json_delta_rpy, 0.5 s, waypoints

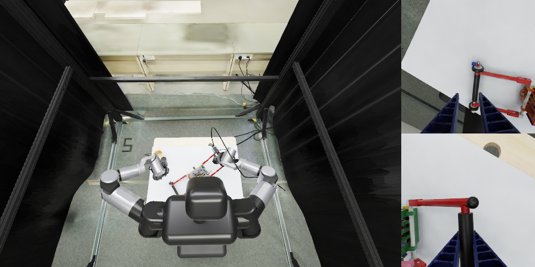R 406 -153 133, 30 21 -93, 54 -84 -2, 18. L 253 271 192, -5 7 -100, 60 -79 -8, 28. Camera 40 -1 1440, 42 -1 -91, -2 -100 1

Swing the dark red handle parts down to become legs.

{"right": {"position": {"x": 10.3, "y": -23.2, "z": -65.9}, "rotation": {"roll": -0.4, "pitch": 0.5, "yaw": -0.3}, "grip": 0.14}}
